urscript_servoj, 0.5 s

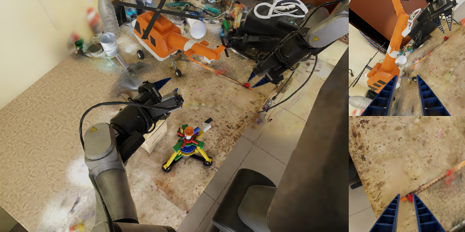R joints 20 -89 33 -110 108 -12 38, 197 -388 58, 31 24 -92, 90 -38 21, 24. L joints -47 22 -51 -53 -39 -54 65, 394 -113 192, 0 -99 -17, -71 12 -70, 36. Camera 156 215 733, 27 -40 -88, -82 -57 0
servoj([0.3493, -1.5464, 0.5738, -1.9127, 1.8850, -0.2062, 0.6548]) # right
rq_move(194) # right
servoj([-0.8265, 0.3909, -0.8863, -0.9274, -0.6815, -0.9388, 1.1399]) # left
rq_move(163) # left

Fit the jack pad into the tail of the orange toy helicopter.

servoj([0.1275, -1.5062, 0.5747, -1.7188, 1.3280, -0.6110, -0.2047]) # right
rq_move(196) # right
rq_move(162) # left
